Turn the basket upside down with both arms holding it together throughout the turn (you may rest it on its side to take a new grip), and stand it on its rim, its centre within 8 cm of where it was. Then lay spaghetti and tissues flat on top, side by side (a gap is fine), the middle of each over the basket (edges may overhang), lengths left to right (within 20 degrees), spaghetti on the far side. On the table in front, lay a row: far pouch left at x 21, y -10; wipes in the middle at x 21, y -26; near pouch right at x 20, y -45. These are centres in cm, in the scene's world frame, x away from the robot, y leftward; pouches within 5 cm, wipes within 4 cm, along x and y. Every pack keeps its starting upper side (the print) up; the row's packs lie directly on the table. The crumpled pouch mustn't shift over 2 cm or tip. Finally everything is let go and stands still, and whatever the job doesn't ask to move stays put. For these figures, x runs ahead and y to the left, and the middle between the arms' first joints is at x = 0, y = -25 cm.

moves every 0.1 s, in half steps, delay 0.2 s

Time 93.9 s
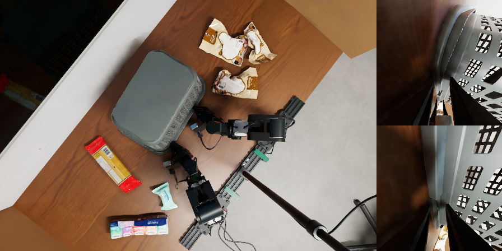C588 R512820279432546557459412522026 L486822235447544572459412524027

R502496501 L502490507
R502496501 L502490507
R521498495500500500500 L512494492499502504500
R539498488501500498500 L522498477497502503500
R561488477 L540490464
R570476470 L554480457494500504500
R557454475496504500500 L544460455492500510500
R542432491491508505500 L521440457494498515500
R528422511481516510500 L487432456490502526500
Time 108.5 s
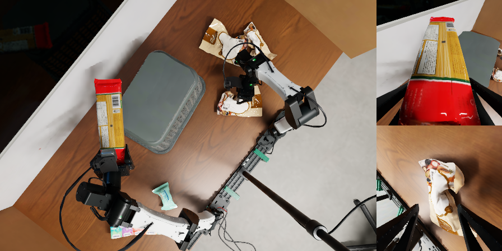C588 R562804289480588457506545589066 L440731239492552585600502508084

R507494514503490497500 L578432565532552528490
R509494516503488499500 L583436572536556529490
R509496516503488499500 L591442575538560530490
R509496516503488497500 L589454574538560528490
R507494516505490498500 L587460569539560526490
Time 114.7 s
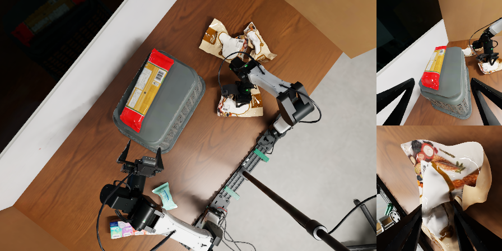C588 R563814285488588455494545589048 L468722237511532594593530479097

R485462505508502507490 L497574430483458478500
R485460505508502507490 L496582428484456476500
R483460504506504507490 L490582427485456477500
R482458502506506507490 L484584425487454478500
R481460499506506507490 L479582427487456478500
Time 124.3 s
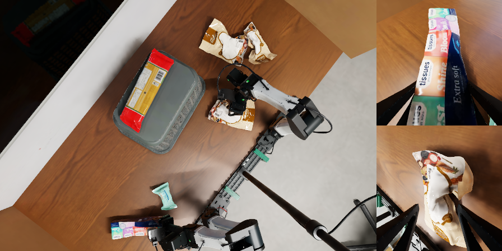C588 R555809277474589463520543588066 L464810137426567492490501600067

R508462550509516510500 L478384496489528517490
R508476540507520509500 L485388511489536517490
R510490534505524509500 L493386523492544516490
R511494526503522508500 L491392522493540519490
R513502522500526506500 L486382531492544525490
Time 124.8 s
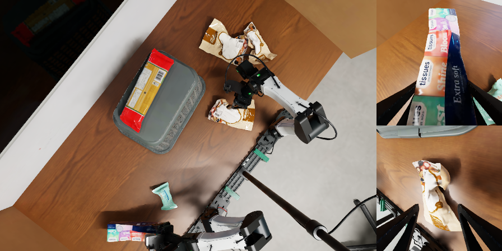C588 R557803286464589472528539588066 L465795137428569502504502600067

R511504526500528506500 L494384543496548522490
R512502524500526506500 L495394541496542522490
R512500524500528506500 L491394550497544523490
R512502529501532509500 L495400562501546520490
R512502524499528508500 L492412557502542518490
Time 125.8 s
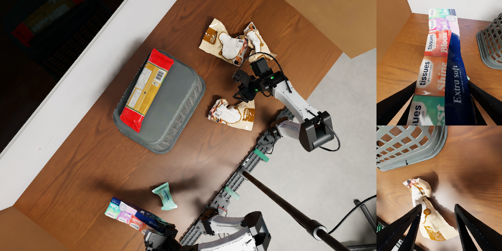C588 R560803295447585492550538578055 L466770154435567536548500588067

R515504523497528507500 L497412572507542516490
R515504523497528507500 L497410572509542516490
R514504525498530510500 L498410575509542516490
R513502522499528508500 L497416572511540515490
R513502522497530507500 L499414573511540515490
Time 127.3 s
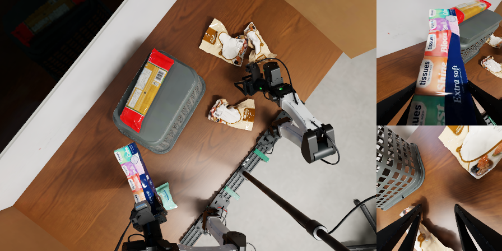C588 R563803308435570528572546552055 L464739193474562574593497535067

R526514532497536501500 L512436578517540511490
R525516534497536501500 L517440582517540511490
R527520536497538501500 L517442586517540511490
R525522534496536500500 L521446583518540509490
R526528532492536499500 L524454585516540508490
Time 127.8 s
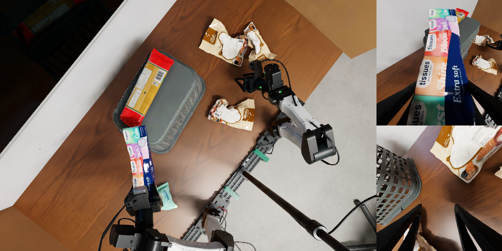C588 R564803313436566541577550540055 L464732209490559580599499513067

R525530534492536499500 L526458588516540508490
R526532532494536500500 L529460589518540509490
R524530531493536502500 L530466587517538511490
R521528530493534502500 L532470588515536510490
R521524530493534502500 L533474590515536510490
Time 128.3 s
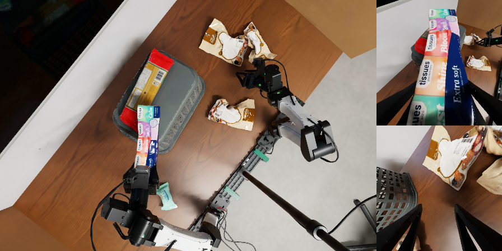C588 R565805319442562552580553526055 L466730226507558581599502490067

R520522521494528498500 L528476565514528508490
R519522523496528500500 L527484562514524508490
R519522527497528501500 L527486569515524512490
R521524530497530501500 L529490585514528514490
R522526521494526498500 L522490565512522509490
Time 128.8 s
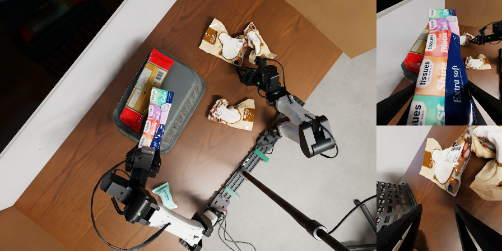C588 R566805324446559560580558516055 L469731242517556581596509474067

R521526523494526500500 L509510553509518506490
R518524524497526501500 L504518545509514506490
R518524526497526501500 L503522542509512506490
R518526520496524500500 L511528537504512500490
R519524516494522498500 L511522526503510497490
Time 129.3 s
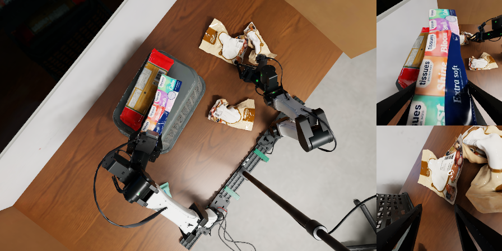C588 R566806328450556566578562508055 L470736253522556580592515465067

R518524516495518496500 L506520517501508496490
R515522517497516497500 L504516510501506496490
R512520518497514497500 L505516509501504496490
R511520515498512495500 L506514507
R511518515498512495500 L507514505500502496490
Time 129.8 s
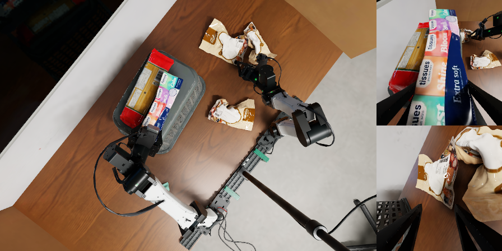C588 R566808330453555569577563502055 L470742256524558578592513462067

R510514517500512496500 L504510501
R510512519500512496500 L502516501497500497490
R510512519500510496500 L502518501
R510510517500510496500 L500518500
R509506516501508496500 L500518500
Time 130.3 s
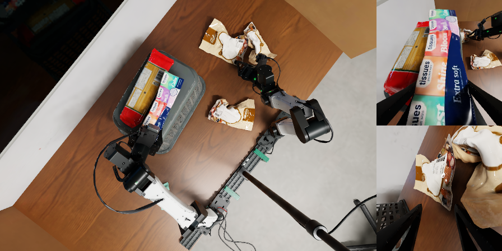C588 R566810331455556569577563499055 L470743257524557578591513462067

R509504516501508496500 L500518500
R509504514501508496500 L500518500
R509506514500508496500 L500518500
R509506514500508494500 L500518500
R509506514500508494500 L500518500
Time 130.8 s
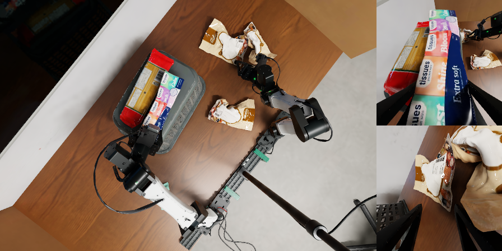C588 R566810331455555570577564499055 L470743257525557578591513462067

R509506514500508494500 L500518500
R509506514500508494500 L500518500
R509506514500508496500 L500518500
R507502514501506496500 L500518500
R506500513501506496500 L500518500
R506500513501506496500 L500518500
R506500513 L500518500
R506500513 L500518500
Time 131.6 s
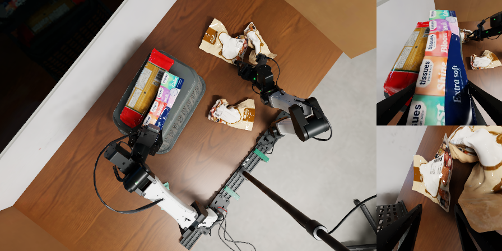C588 R567811331456556570578563498055 L470743257525557578591513462067

R504500512 L500518500
R504500512 L500518500
R504500512 L500518500
R504500512 L500518500
R504498512 L500518500
R504496512 L500518500
R500494511 L500518500
R501496509 L500518500
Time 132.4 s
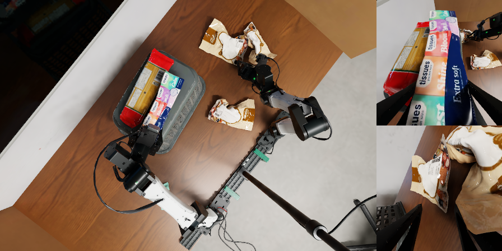C588 R567811332458557571578562497055 L470743257525557579591513462067

R501494509 L500516500495500496490
R499494508 L500518500495500496490
R499494508 L500516500
R499494508 L504500501500502500490
R499494508 L508484501506504502490
R499494508 L512466503513504505490
R499494508 L518450503517506507490
R500496504 L521444502519506505490
L523438501521508506490
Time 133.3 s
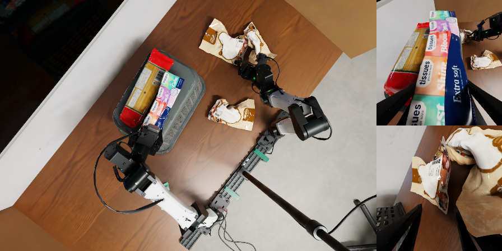C588 R567811332458556571578562497055 L470743257524556579591515462067

L526440500519508505490
L527442496516506502490
L527444496516506502490
L527444496516506502490
L528444494516506502490
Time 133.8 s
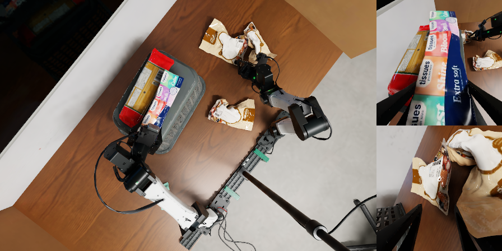C588 R567811333459556571578562497055 L470742258523555580591517462067

L528444494514508501490
L528444494514508501490
L527444496514508501490
L525442497517506505490
L525442497517506505490
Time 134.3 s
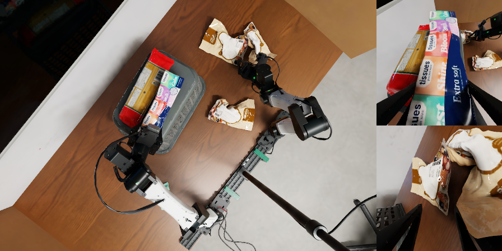C588 R568811333459557571579562496055 L470742257524555580591517462067

L525442497516508502490
L527444496514508501490
L526444495514506501490
L524442499516506504490
L525442497516508504490
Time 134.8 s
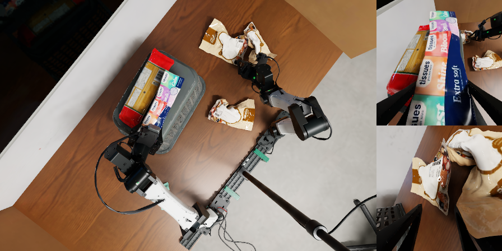C588 R568811333459557571579562496055 L470742257524555580591517462067

L525442497516508502490
L524442499516506504490
L524442499516506504490
L524442499516506504490
L522442498516506504490
L522442498516506504490
L522442498516506504490
L522442498516506504490
L522442498516506504490
L522444498516506502490
L520452497514506501490
L516468498510504502490
L509482499
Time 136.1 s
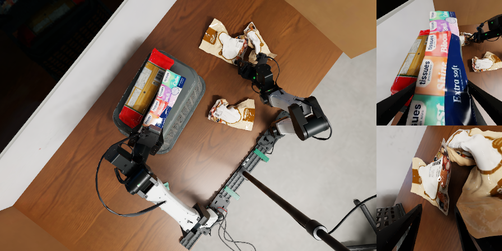C588 R568811333459557571579562496055 L472737257524551582590520461067

L506490500
L504494500
L504494500
L510494497499502497490
L516494493495502496490
L518492492495502496490
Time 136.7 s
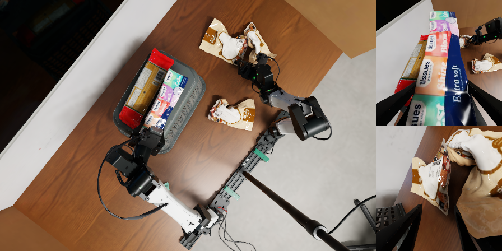C588 R568811333459557571579562496055 L473736257525550583590521461067

L510496497
L508504497495502496490
L511504494493502495490
L512506496493502497490
L506516502
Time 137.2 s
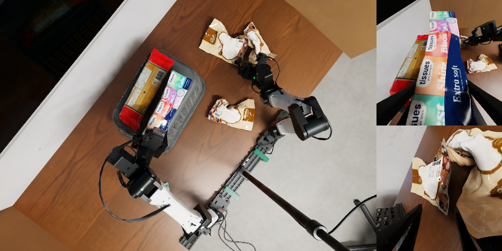C588 R568811333459557571579562496055 L476734255527552581590516459067

L501524503
L497526501
L496532499
L499530497
L501522496
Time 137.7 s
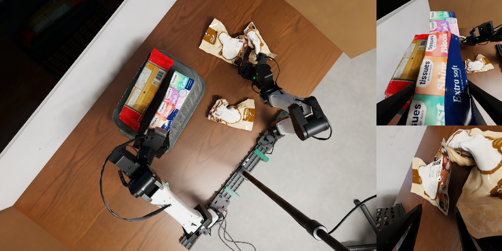C588 R568811333459557571579562496055 L477736255529553580590514458067

L502520494
L501522496
L501522496
L503524497
L503526497
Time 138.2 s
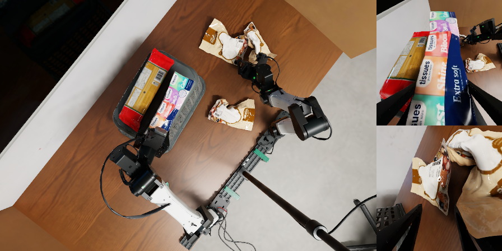C588 R568811333459557571579562496055 L477739255528553580590514459067

L504522495
L504524495
L501524496
L501524496
L501520496
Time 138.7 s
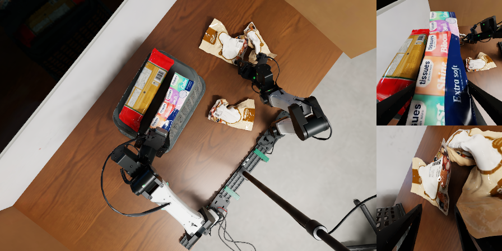C588 R568811333459557571579562496055 L477742255528553580590515458067

L501514496
L501510496
L501510496
L501510496
L501510496
L501510496
L501510496
L501508496
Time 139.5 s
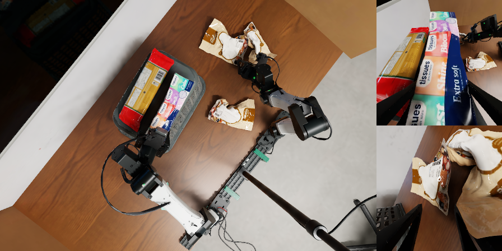C588 R568811333459557571579562496055 L477743255529553580590514458067

L501506498
L500506500
L500504500
L500504500
L500504500
L500504500
L500504500
L500504500
L500504500
L500504500
L500504500
L498504499
L498504499
L497504501
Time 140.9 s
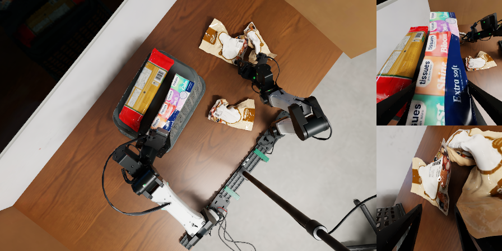C588 R568811333459557571579562496055 L478744255528554580590515458067

L497504501
L497504501
L492502503
L488500508502500501490
L483502510
L478502513
L473504515
L468510515499500497490
L473516513
L478516513
L484512509500500496529
L484510509500498496529
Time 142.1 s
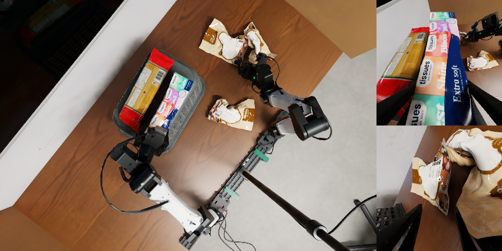C588 R568811333459557571579562496055 L476743256528554579589516457067

L484512509500498496523
L483514506
L483516506
L483518504495498496500
L483518506495498496500
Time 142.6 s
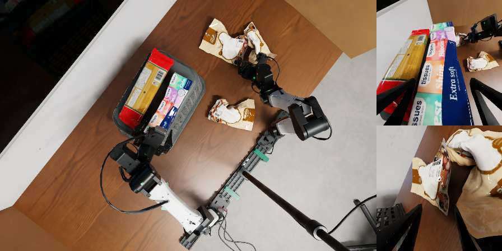C588 R568811333459557571579562496055 L476742257529552580589517457095

L481518505497496497500
L475506499495496496500
L471494491496496494500
L457470472500496494500
L443462460505494493500
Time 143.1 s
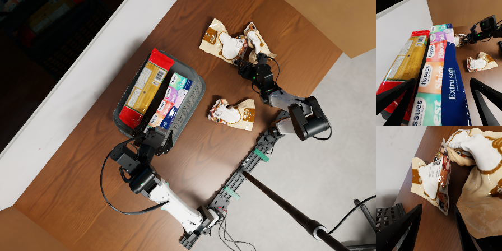C588 R568811333459557571579562496055 L477739256530552580589516457095

L440472446506492496500
L446482440504490500500
L456492442503490499500
L466506433494486498487
L479516423486480497487
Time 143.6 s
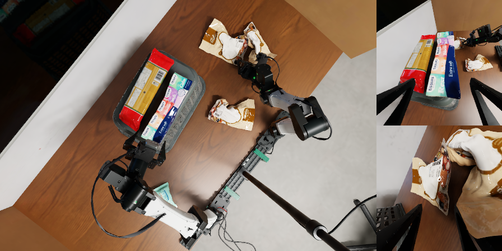C588 R568811333459557571579562496055 L469731244526549583591515462095

L486522426482480497493
L487542428477478497500
L482564431472478495500
L477580427468476494500
L480584425470478495500
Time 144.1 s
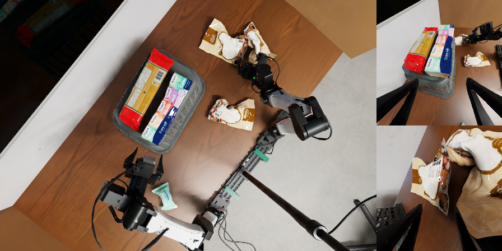C588 R568811333459557571579562496055 L470733230519554582595510472083

L486584426470480495500
L492582428470480495500
L490560449477486497500
L488562448475486497500
L487572441474484496500
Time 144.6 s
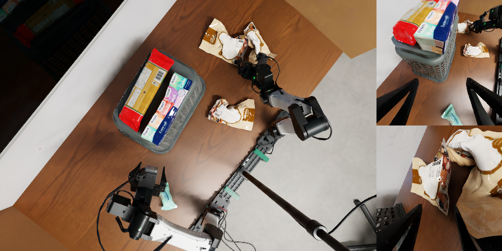C588 R568811333459557571579562496055 L470746218512565575598503481083

L487584430471480493500
L486564447476484495500
L486564447474484494500
L487570441472480495500
L487582428469476492500
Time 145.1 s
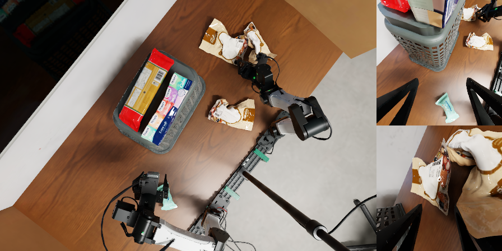C588 R568811333459557571579562496055 L471756209508573568599499489083

L489584425467474491500
L492586424465474490500
L492584422465474490500
L497584421463472490500
L499584420463472490500
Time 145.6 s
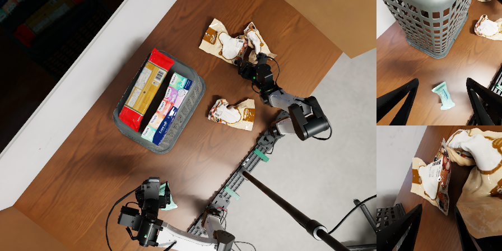C588 R568811333459557571579562496055 L471770198502583556600497501083

L504584420463472490500
L506582419463472490500
L509582418463472490500
L512580416463472490500
L508560436471478491500
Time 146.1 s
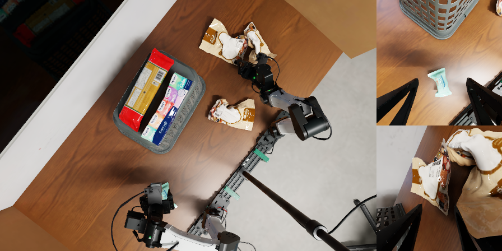C588 R568811333459557571579562496055 L473784185498591541599496515083

L511558440473480492500
L512560442475480492500
L517562440474480490500
L516556444474482490500
L512544453478484491500
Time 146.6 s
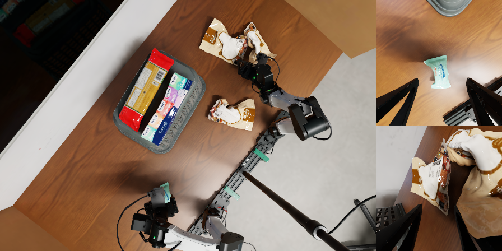C588 R568811333459557571579562496055 L475795176496596529597496524083

L509538461481486493500
L507536466483486493500
L508534469485488494500
L507532471486488492500
L507530471488488493500
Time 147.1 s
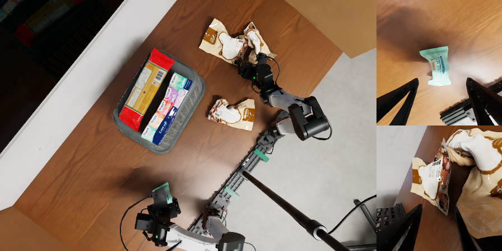C588 R568811333459557571579562496055 L477801172496597522596497528083

L507530472488488493500
L509530471488488493500
L506524474488490493500
L505520476490490494500
L503516477490492494500
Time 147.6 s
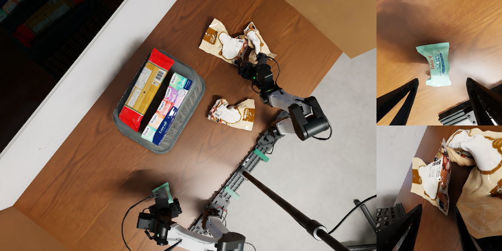C588 R568811333459557571579562496055 L478804171496598520595498530083

L504514478490492492500
L504514480490492492500
L504514480490492492500
L504514480492492493500
L504514480492492493500
L504514480492492493500
L504514480492492493500
L504514480492492493500
L504514484492494493500
L505512487492494493500
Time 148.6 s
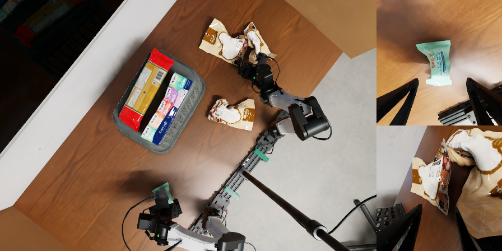C588 R568811333459557571579562496055 L478804170495598519595498531083

L505512487492494493500
L505512487492494493500
L505512487494496493500
L506512490494496493500
L506512490494496493500
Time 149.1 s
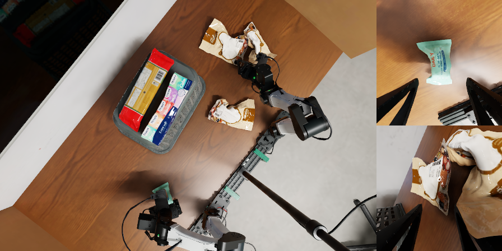C588 R568811333459557571579562496055 L478805169495598519595498532083

L506512490494496493500
L506512490494496493500
L506512490494496493500
L506512490494496493500
L503510493496498494500
L502506494
L501504496
L501502496
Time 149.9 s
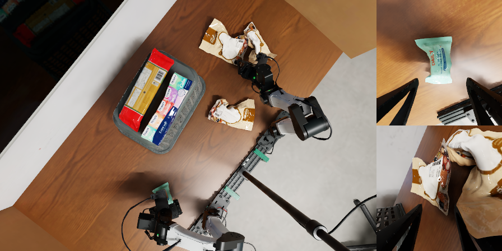C588 R568811333459557571579562496055 L478806169497599516594497533083

L501502496
R493500512502500501500 L499520502499502497500
R487500523 L497538507499506497500
R477508525502502501500 L497558512499506497500
R470520522500506500500 L499566513
R467526508496510499500 L505568515
R468524500494516498500 L507566514
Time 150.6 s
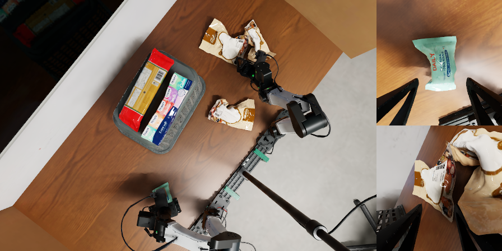C588 R564811336458554573578563498055 L477814169496599516595498532083

R467520496494520498500 L510542508
R469520496494522498500 L507520503
R474522496495524496500 L501506503498502499460
R476522495495524496500 L499504504498502499460
R476520495497522497500 L500504504498502499460
